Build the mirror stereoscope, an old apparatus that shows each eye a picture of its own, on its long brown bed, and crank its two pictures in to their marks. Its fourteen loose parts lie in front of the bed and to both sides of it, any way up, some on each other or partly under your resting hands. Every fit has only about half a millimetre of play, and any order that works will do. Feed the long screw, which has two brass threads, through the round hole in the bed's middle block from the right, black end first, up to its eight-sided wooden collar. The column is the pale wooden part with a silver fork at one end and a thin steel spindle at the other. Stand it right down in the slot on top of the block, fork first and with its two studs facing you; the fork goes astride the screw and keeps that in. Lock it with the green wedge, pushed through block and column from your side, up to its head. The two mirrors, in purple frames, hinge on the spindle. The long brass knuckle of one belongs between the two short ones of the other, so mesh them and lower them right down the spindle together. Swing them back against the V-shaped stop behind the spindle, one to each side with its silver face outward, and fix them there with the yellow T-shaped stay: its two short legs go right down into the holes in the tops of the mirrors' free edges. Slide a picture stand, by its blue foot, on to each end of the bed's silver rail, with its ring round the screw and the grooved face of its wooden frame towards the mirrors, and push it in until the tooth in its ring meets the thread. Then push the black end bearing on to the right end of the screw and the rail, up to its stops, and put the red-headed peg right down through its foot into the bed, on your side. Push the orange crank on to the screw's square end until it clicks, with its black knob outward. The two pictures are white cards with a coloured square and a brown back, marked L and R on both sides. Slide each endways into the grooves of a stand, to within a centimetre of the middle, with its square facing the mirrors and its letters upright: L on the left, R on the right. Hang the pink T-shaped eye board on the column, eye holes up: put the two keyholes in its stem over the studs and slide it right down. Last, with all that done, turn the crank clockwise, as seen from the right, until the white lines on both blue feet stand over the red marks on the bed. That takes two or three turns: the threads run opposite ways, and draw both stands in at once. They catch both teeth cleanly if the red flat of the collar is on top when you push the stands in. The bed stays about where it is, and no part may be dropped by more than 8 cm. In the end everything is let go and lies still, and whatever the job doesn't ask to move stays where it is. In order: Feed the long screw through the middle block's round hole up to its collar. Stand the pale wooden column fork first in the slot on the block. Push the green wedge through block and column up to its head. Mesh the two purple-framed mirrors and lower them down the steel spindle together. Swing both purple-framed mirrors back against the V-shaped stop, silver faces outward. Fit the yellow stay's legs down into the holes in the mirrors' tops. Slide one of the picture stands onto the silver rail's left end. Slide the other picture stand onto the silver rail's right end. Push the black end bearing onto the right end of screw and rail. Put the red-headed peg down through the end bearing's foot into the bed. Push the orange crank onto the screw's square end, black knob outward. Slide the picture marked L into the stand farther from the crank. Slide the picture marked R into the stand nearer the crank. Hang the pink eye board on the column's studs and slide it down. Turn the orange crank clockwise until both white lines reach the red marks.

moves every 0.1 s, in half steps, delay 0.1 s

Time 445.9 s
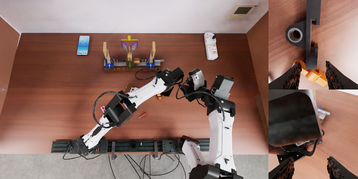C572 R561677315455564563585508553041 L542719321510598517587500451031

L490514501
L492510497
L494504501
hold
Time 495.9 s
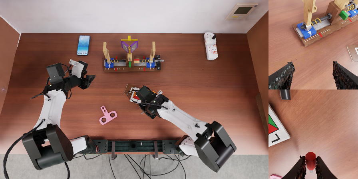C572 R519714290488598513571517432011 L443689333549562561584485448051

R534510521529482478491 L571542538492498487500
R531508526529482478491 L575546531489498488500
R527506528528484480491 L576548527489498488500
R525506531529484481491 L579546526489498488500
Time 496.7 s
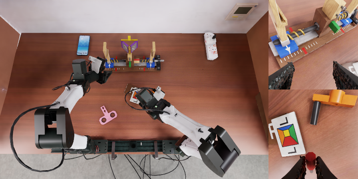C572 R519711300491592539581530449011 L465698343557558559581477445051

R527512525517488482491 L557538505489498491500
R528516533517488482491 L558538500489496491500
R525520548521488483491 L565534503492496490500
R525522560524484482491 L585540499492500487500
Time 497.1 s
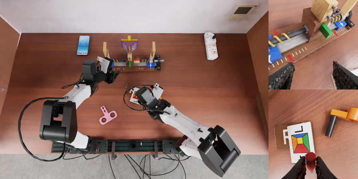C572 R517708307487585551584537460011 L475702345560555558578472445051

R532534536513488477491 L558538496489498491500
R538538537511488473491 L556536492488498489500
R536534551514486476491 L563532492491498489500
R536530565519486475491 L584536486490500486500
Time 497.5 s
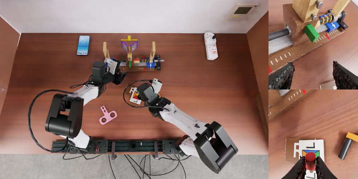C572 R516707317484578560587540471011 L486706345564552556576467444051

R535534541511488476491 L560534485489498491500
R538534537511488473491 L557536483489498491500
R540528548515488474491 L563532482491498489500
R543528558519488472491 L580536474490500486500
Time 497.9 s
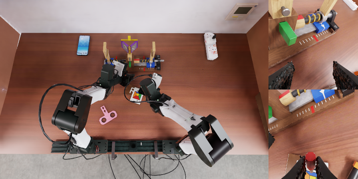C572 R517706327484571569590540481011 L497709343569549554572461443051

R540534534509492475491 L556534477489498491500
R543530536512492472491 L546532478487496491500
R548522551520490470491 L548528479489496491500
R550526548517492471491 L548526479491498492500
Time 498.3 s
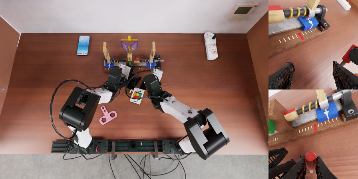C572 R520704337484561577593536490011 L507712339572546552569455443051

R558530546516492465491 L531526482491498496500
R560526550520492463491 L512520493494496498500
R557528538513494466491 L506512499
R558532532511496462491 L504512498
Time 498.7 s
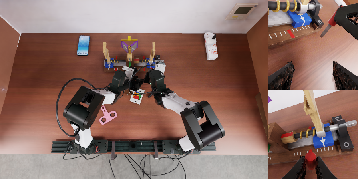C572 R526702348488549586596528498011 L511713337574545550567452444051

R555524532514496464491 L505514496
R557524531513498466491 L505514496
R557532523508500467491 L505512496
R549534516506500470491 L504508498
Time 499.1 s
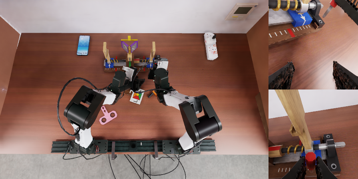C572 R532700355492539592599516502011 L511714337573545551568451445051

R544534513505500474491
R540534508503500478491
R531544501498500482491
R525550495494500484491
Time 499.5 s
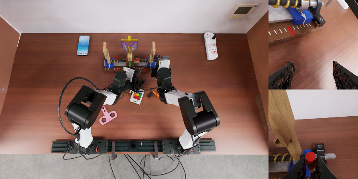C572 R536699359496532595600507502011 L512715337573546551568451446051

R522556493493500488491
R522554493493502488491
R523558491492502490491
R522554488491502492491
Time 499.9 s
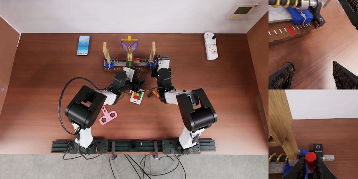C572 R537701360496531595600503503011 L512715336573546551568451446051

R522546488491502492491
R522540488493502493491
R521540487493502493491
R521540487492502494491
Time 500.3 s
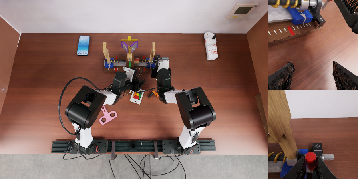C572 R537702360496530595600503503011 L512715336573546551568451446051

R522542486490502493491
R516534487492502494491
R508520491
R502508497
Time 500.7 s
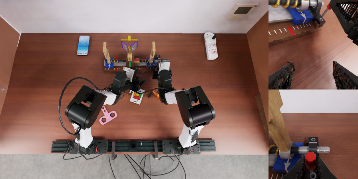C572 R539707359498534594600500502011 L512715336573546551568451446051

hold
hold
hold
R503502499
R503502499
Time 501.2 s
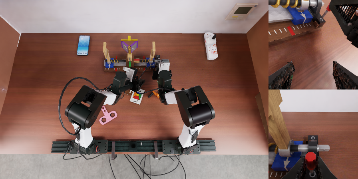C572 R539707359498534594600500502011 L512715336573546551568451446051

R503504499
hold
R500504500
hold
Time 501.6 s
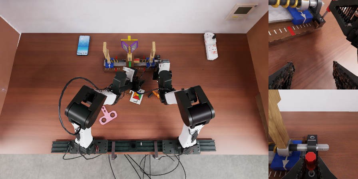C572 R540708359498534594600500502011 L512715336573546551568451446051

R500504500
hold
hold
R500502500
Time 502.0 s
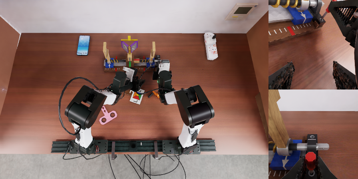C572 R540708359498534594600500502011 L512715336573546551568451446051

R500502500
R500504500
R500504500
R500504500
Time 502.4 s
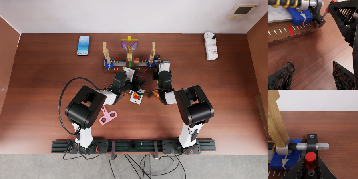C572 R540709359498534594600500502011 L512715336573546551568451446051

hold
R498504499
hold
R500504500
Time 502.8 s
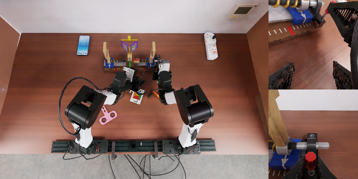C572 R540709359498534594600500502011 L512715336573546551568451446051

hold
R500502500
R499502502
R498504499
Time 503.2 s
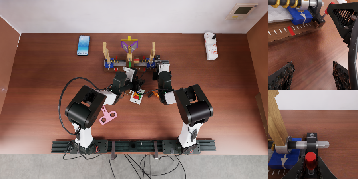C572 R540710359498534594600500502011 L512715336573546551568451446051

hold
R500502500
R499502502
hold
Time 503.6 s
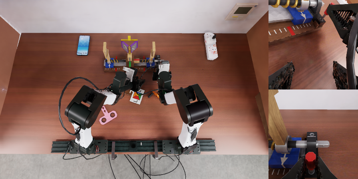C572 R540710358498534594600500502011 L512715336573546551568451446051

hold
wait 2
R496504499
R494508498
R495510497498498499491
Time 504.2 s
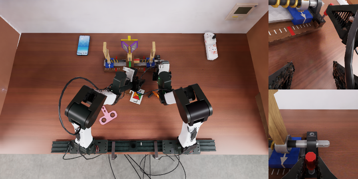C572 R540711359498534594600500502011 L512715336573546551568451446051

R496512495
R495512497
R496518495
R496516495
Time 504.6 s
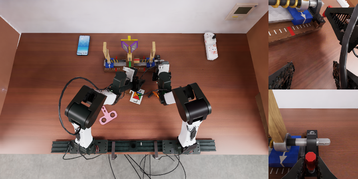C572 R540712359498534594600500502011 L512715337573546551568451446051

R496518495
R495518497
R496516495
R496516495496498499491
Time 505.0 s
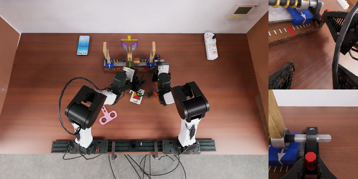C572 R540715358498534594600500502011 L512715337573546551568451446051

R496516495
R496520495
R497524491494500498491
R498526489492500497491
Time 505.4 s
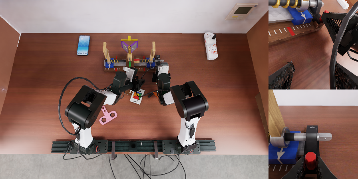C572 R540715358498534594600500502011 L512715337573546551568451445051

R499532487489498498491
R498536484488498497491
R500500500500500500491
hold
hold
hold
hold
R500500500
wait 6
R500498500500500500528
R500498500500500500528
R500498500502500501519
